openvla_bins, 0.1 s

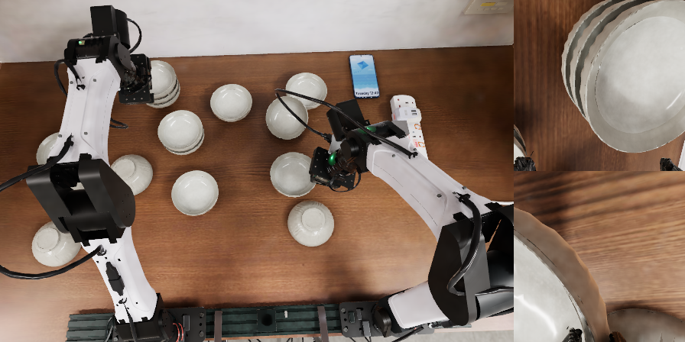R 144 18 754, -28 30 91, 92 36 17, 9. L -270 -204 758, -4 -6 100, -7 -100 -6, 53. Camera 793, -1 -36 -93

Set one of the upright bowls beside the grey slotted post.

132 128 128 128 137 150 0 128 128 128 128 128 128 141
